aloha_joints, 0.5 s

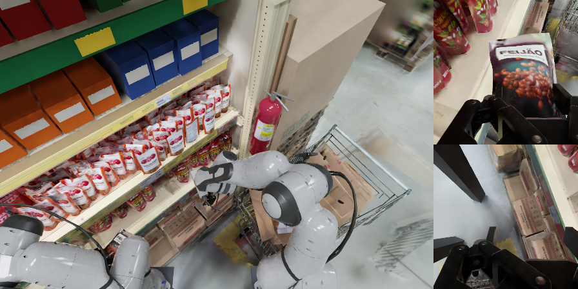R joints -4 21 37 -137 31 155 70, 391 58 -43, -16 40 -90, 93 38 0, 89. L joints 83 42 -2 -144 -75 137 8, 163 516 -216, 63 -35 -69, -51 -86 -3, 70. Camera -93 -9 1133, 57 -1 -82, -1 -100 1
[1.455, 0.732, -0.041, -2.507, -1.304, 2.395, 0.144, 0.78, -0.063, 0.366, 0.641, -2.395, 0.538, 2.704, 1.214, 1.00]

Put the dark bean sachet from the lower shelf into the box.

[1.327, 0.616, -0.144, -2.617, -1.284, 2.433, 0.068, 0.33, -0.063, 0.366, 0.641, -2.395, 0.538, 2.704, 1.214, 1.00]
